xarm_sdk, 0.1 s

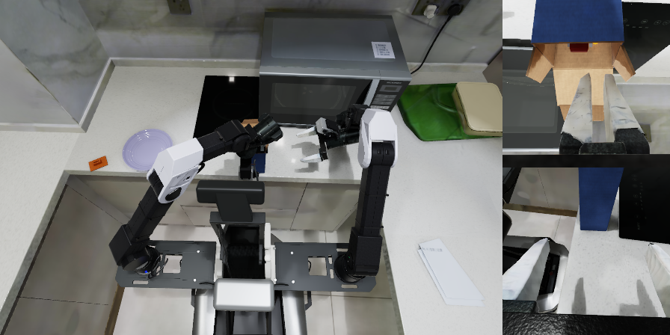R 370 -175 127, -6 94 -35, 100 7 0, 97. L 343 8 180, 61 4 -79, -1 100 4, 13. Camera -147 -36 888, 49 3 -87, 4 -100 -2
right.set_servo_cartesian([370.0, -175.4, 126.9, 179.3, -69.7, 94.5])
right.set_gripper_position(815)
left.set_servo_cartesian([342.6, 8.3, 180.2, 177.3, 37.9, 179.1])
left.set_gripper_position(113)

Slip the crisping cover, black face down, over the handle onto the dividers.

right.set_servo_cartesian([370.1, -175.3, 126.9, 179.5, -69.7, 94.3])
right.set_gripper_position(824)
left.set_servo_cartesian([351.4, 21.5, 203.6, 182.8, 41.7, 187.5])
